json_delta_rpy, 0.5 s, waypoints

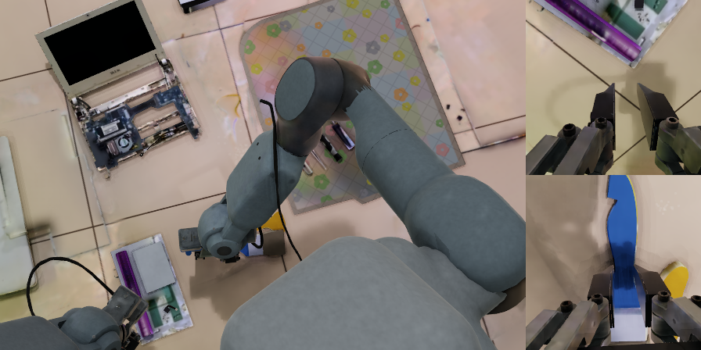R 256 6 13, 0 -1 -100, 87 -50 0, 18. L 222 277 146, 0 0 -100, -94 -35 0, 18. Camera 102 27 1467, 17 -12 -98, -58 -81 0

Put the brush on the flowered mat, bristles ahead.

{"right": {"position": {"x": 2.5, "y": -25.8, "z": 44.2}, "rotation": {"roll": -0.3, "pitch": 0.3, "yaw": 4.4}, "grip": 0.00}, "left": {"position": {"x": -0.1, "y": -0.1, "z": 0.0}, "rotation": {"roll": -0.1, "pitch": 0.1, "yaw": 0.1}, "grip": 0.17}}
